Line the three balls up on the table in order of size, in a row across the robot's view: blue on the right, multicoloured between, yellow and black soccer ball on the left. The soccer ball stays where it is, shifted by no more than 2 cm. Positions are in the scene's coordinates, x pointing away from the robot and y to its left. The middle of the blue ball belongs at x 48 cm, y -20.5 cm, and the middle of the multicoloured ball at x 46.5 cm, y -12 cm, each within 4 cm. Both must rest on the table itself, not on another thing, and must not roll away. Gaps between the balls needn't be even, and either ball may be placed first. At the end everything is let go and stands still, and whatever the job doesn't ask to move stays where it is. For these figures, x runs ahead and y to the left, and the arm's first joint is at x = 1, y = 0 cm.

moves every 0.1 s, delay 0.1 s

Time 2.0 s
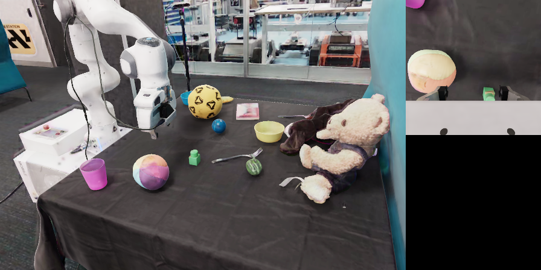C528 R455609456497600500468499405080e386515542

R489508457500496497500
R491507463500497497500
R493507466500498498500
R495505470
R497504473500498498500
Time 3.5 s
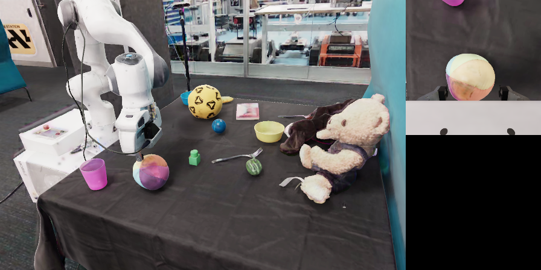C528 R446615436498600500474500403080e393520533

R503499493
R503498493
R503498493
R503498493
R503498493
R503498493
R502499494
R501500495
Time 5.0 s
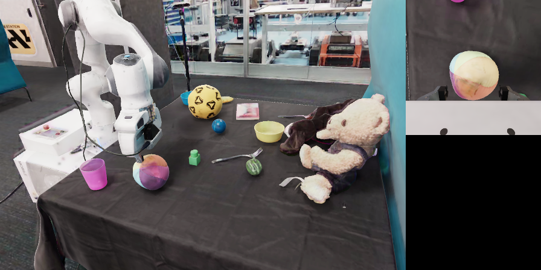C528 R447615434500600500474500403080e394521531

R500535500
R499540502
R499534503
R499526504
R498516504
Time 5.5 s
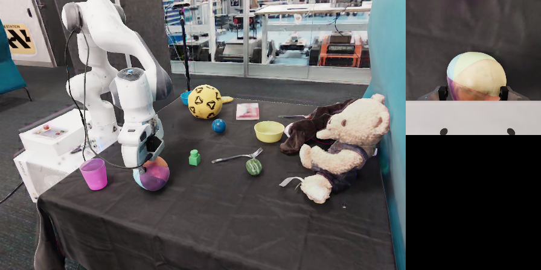C528 R447624433500600500474500403080e398524529

R497513504
R497510508
R498509513
R498508520
R498508528
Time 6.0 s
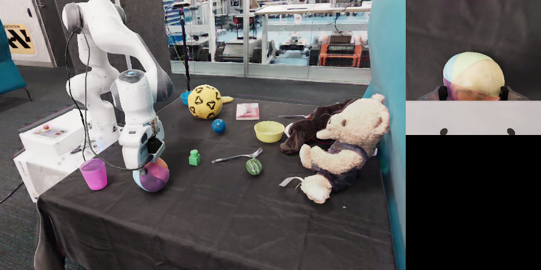C528 R448625433501600500474500403080e398524529

R500507538
R501506547
R504506558
R506506566
R507506571
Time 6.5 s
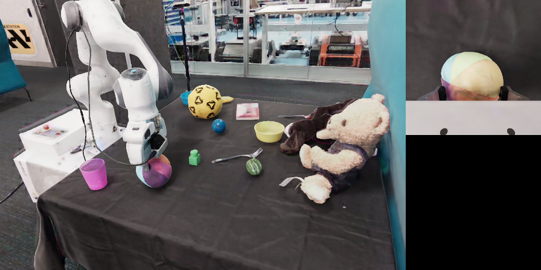C528 R450626440503600499474500403080e396521532

R506507572
R503507563
R501507562
R501507561
R500506554
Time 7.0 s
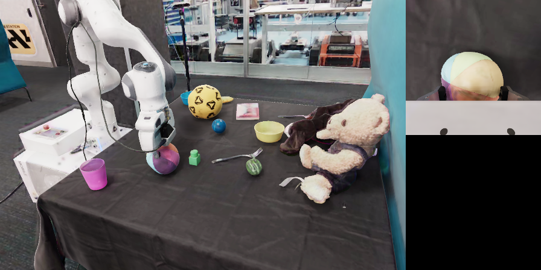C528 R455626457503600500474501403080e391517539

R501506556
R500505556
R500505554
R497505543
R496505539
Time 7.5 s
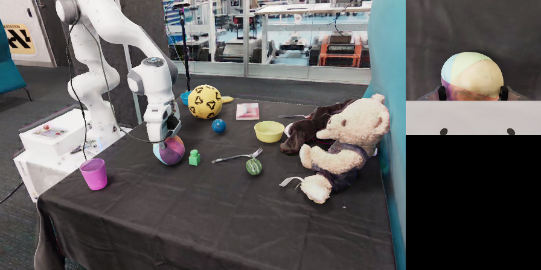C528 R458626471503600501474501403080e387515544

R495504534
R495503533
R495503532
R495503530
R494503528
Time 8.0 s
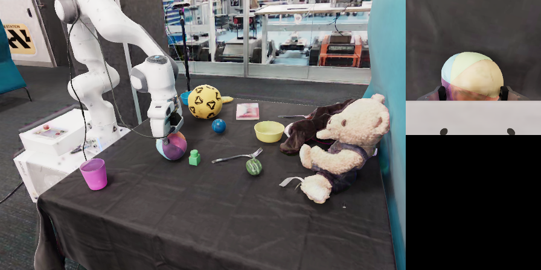C528 R460626477502600501474502403080e385514546

R494502526
R494502526
R494502525
R493502522
R493502519
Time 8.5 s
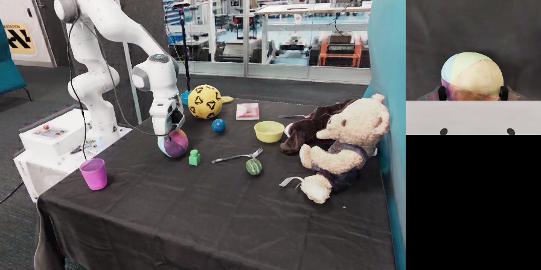C528 R461626481502600502474502403080e384514547

R492502517
R492502515
R492502515
R492502515
R492502515
R492502515
R492501514
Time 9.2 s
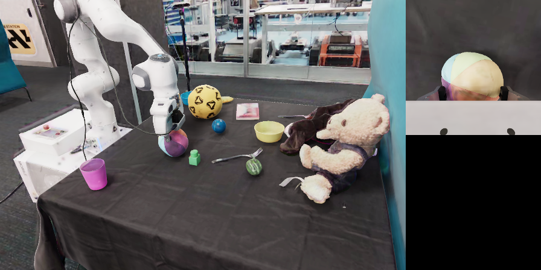C528 R461626482502600501474502403080e384514548

R493501511
R494502507
R496502505
R497502504
R497502503
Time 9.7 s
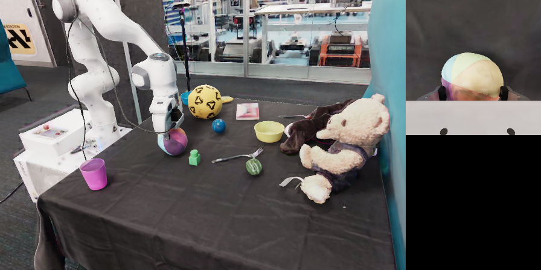C528 R460626485501600500474501403080e382513549

R497502503
R497502503
R497502503
R497502503
R497502503
R497502503
R497502502
R498502502
R498502502
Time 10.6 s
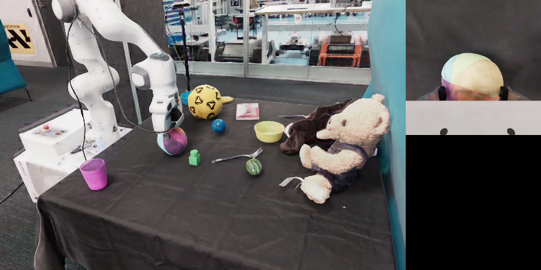C528 R459626486501600500474500403080e381513549

R498502502
R500480501
R501457500
R508450504500509501500
R517446506500516500500
R527461512500522499500
R533479515500524500500
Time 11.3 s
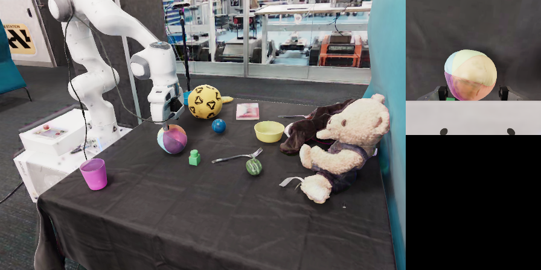C528 R461616488501600500464500407080e377512552

R537496517500525501500
R539505518501525501500
R542509516501525501500
R545511513501526501500
R547511512501526500500
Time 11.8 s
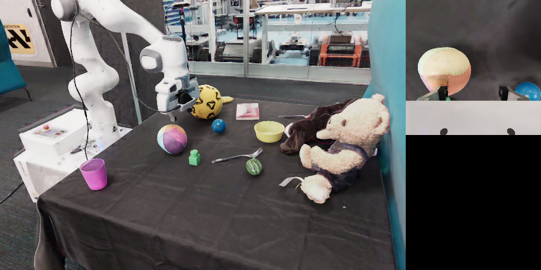C528 R470614497500600499439500421080e378512554

R548512512501526500500
R549512512501526499500
R549511513501526499500
R549511514501526499500
R549511514501526499500
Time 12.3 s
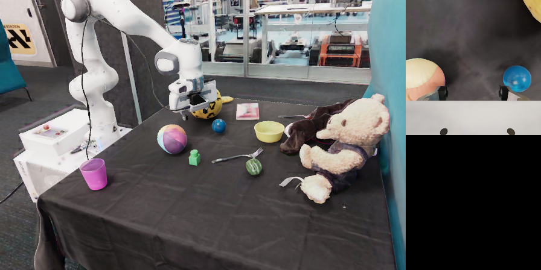C528 R484620507500600499414499449080e387514552

R547511513501524499500
R543510510501521499500
R538508507501518500500
R530505501500512500500
R527503499500510500500
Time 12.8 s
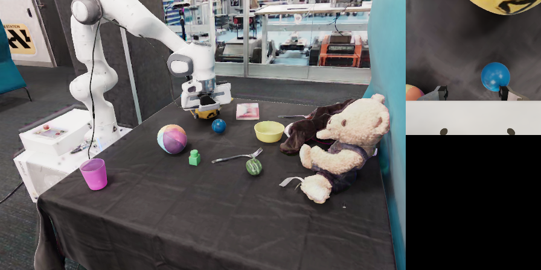C528 R495624514500600499403499475080e396517550

R524502499500509500500
R523502499500508500500
R522502499500507500500
R521502499500506500500
R521503499500506500500
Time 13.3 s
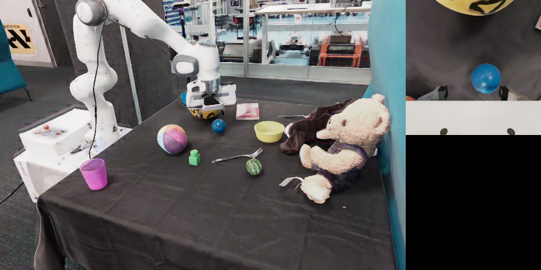C528 R499625516500600499401500486080e399518550

R521503499500506500500
R520502498500505500500
R518501496500503500500
R516500495
R514500494
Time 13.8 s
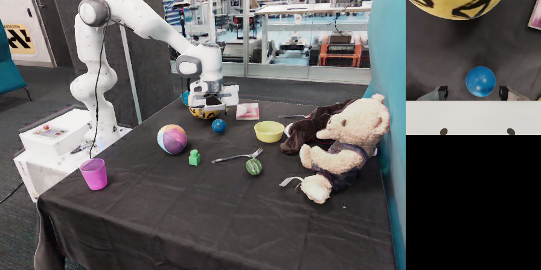C528 R502626518500600500400500492080e401519550

R513499494
R513499494
R513499494
R512499494
R512499494
R512499494
R512499494
R512499494
R511500495
R508501496
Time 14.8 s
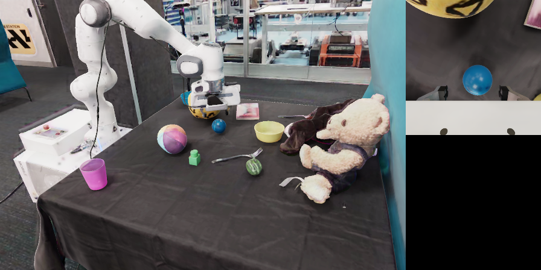C528 R504626517500600499400500493080e402519549

R504501497
hold
R499499499
R498498499
R498498499
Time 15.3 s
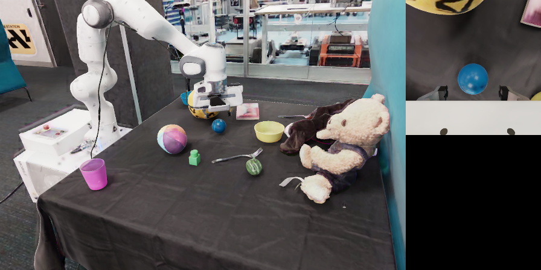C528 R506626517500600499400500493080e404520549

R498498499
R498499499
R498499499
R498499499
R499499499
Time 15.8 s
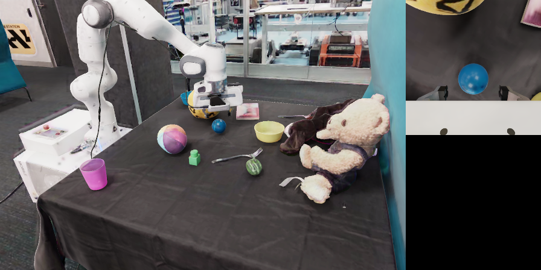C528 R505626517500600500400500493080e404521549

R499499499
R499499499
R498514497
R497529495
R497529495
R498535496
R499535497
R499529498
R498523498
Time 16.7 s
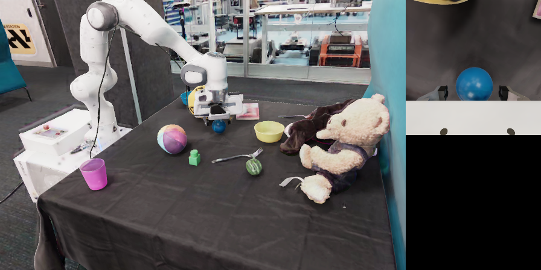C528 R505636516498600500400498493080e409523547

R498514499499500498495
R498507499499500498495
R498503499499500498492
R497501499499500498492
R497501499499500498492
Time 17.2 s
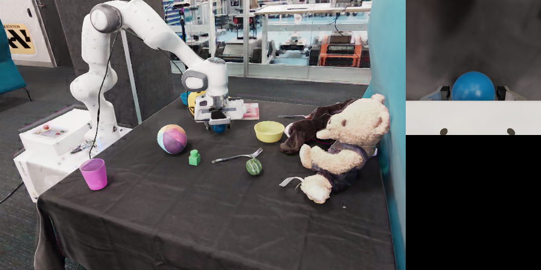C528 R505640516498600500400498493072e411525546

R497501499499500498492
R497501499499500498492
R497501499499500498492
R497501499499500498492
R497501500500500499492
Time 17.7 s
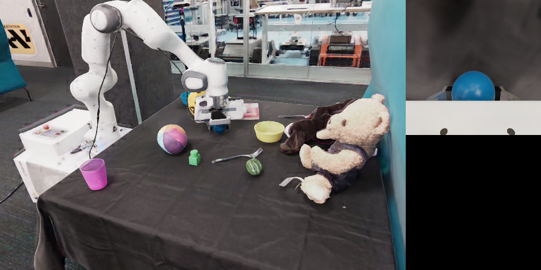C528 R506641516499600500400499493058e411525546

R496500500500500499492
R496499500500500500492
R496499500500500500492
R496499500500500500492
R496499500500500500495
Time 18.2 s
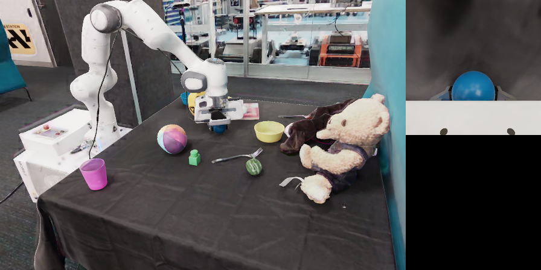C528 R506641515500600500400500493051e411525546

R496499500500500500495
R496486500500500500506
R496472500
R494457498
R490445496
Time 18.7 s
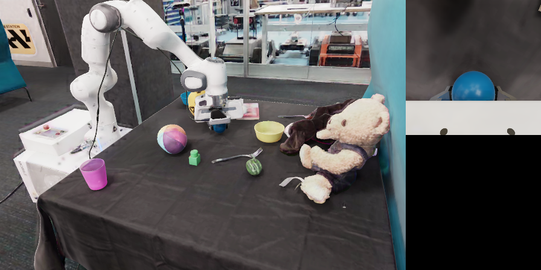C528 R506639515500600499400500493051e410524546

R491454497
R493468498
R495485500
R497496501
R498500501
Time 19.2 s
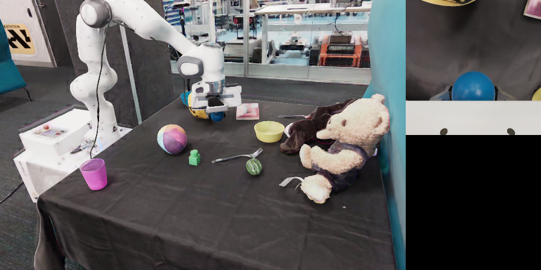C528 R504626514501600499400501495051e403520548

hold
hold
hold
hold
hold
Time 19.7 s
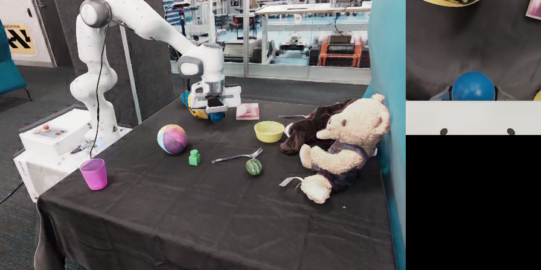C528 R503626514500600499400500494051e403520548

hold
hold
hold
R489486484500507500500
R477473467500514500500
R470468458500518499500
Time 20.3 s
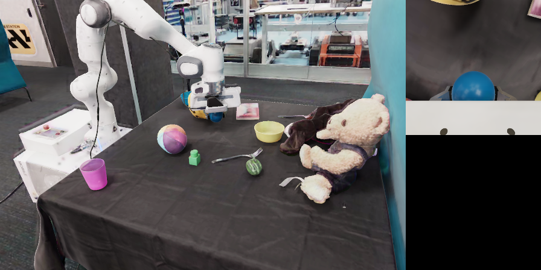C528 R502625512499600499400499495051e402519548

R467466458500519499500
R468470464500519499500
R476480479501515499500
R476488481501515499500
R475492479501515499500
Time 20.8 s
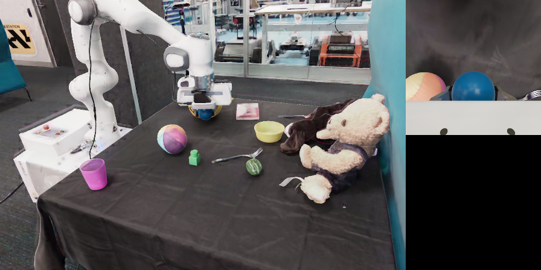C528 R492614496499600499401499514051e394517548

R471493473501517499500
R475494477501514499500
R474495476501514498500
R473496476501515498500
R470497473501517498500
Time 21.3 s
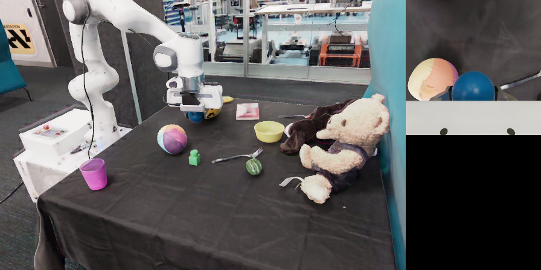C528 R483611485498600499404499529051e390516547

R475498479501514499500
R473499478501515499500
R471500478501515499500
R468501475501517498500
R472501481501514498500
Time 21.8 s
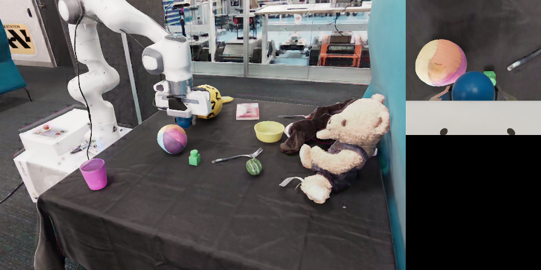C528 R473611473498600499410499544051e388515546

R470502482501512498500
R469504483500511498500
R465506481500511498500
R472505486500509498500
R475514487500506497500
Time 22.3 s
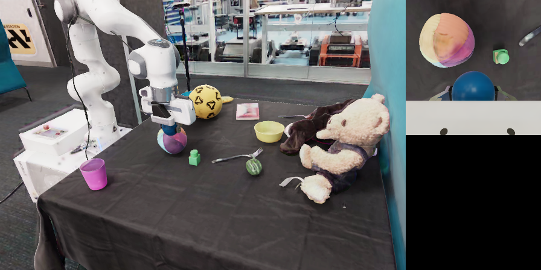C528 R461612464497600500417497555051e385515544

R477524488499504497500
R480528490499502497500
R486538493499501497500
R494546496
R500539498
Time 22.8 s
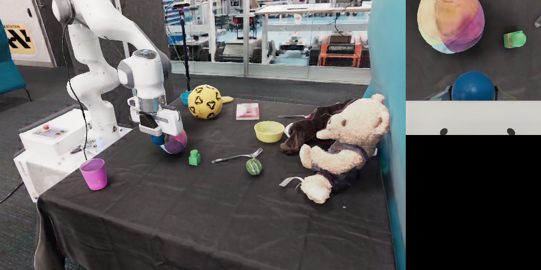C528 R452619459498600500418498558051e385515543

R504541499
R505540499
R506538499
R506537500
R506531501
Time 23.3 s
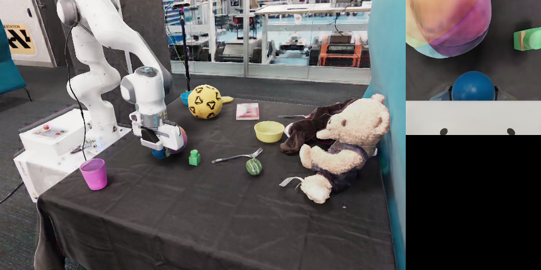C528 R451632459498600500418498558051e390517539

R506526501
R506518501
R506513501
R505509501
R505506501
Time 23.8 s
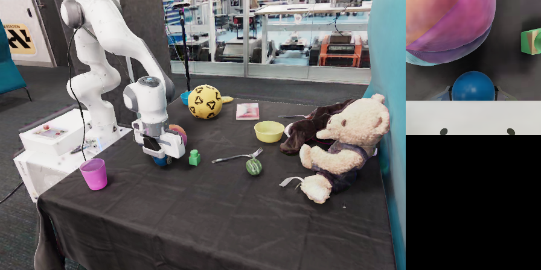C528 R451638459497600500418498558051e394519537

R505506501500501497529
R505506501500501497529
R505506501500501498518
R505506501
R505506501
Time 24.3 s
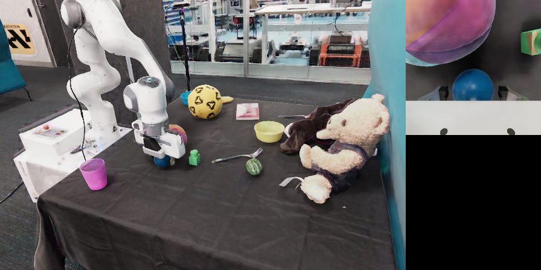C528 R451639459498600500418498558079e394519537

R505506501
R504506501
R504493500
R503480500
R503457500
R502436501
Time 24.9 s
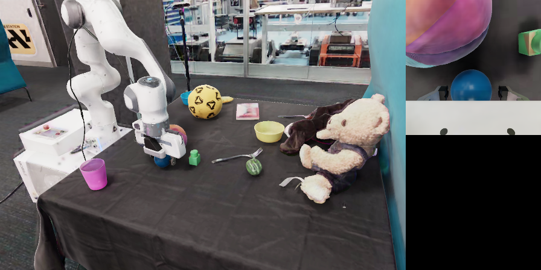C528 R452638459499600500419499558079e393519537

R499420503
R496413503
R494436503
R493462503
R493486501498502502500
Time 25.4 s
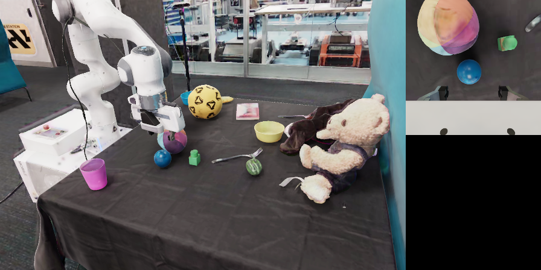C528 R454613459502600501418501557079e384515544

R494499500499502503500
R495502500499502503500
R495502499499502503500
R495502499499502503500
R495501499499502503500
R495501499499502503500
R495501499499502503500
R495501499499502503500
R495501499499502503500
R497501500499502503500
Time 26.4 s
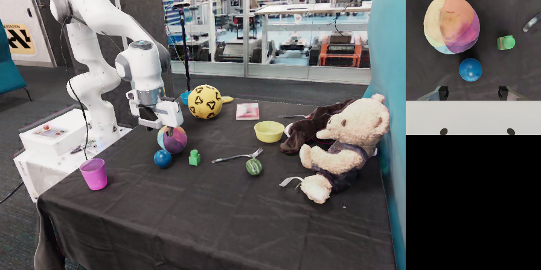C528 R453611460501600501418501558079e382514545

hold
hold
hold
hold
hold
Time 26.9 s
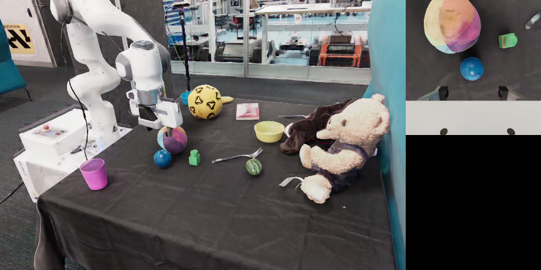C528 R453611460499600500419500559079e382514545

hold
hold
hold
hold
hold
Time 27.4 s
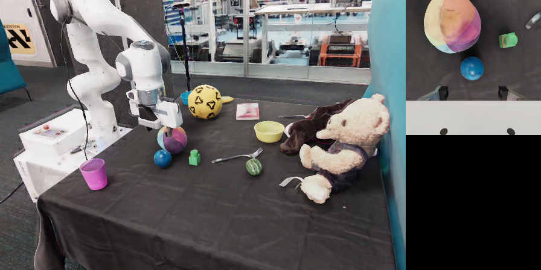C528 R453611460499600500419499559079e382514545

hold
hold
hold
hold
hold
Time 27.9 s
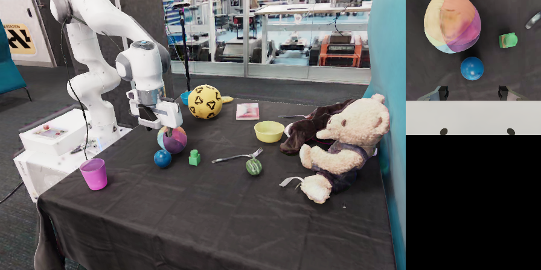C528 R453611460499600500419499559079e382514545

hold
hold
hold
hold
hold
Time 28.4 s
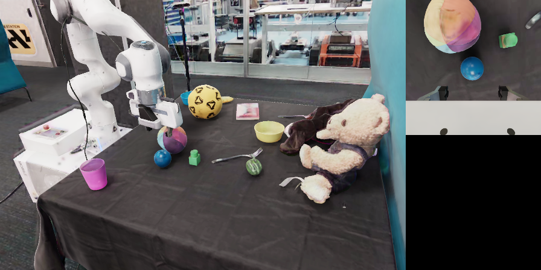C528 R453611460499600500419499559079e382514545

done
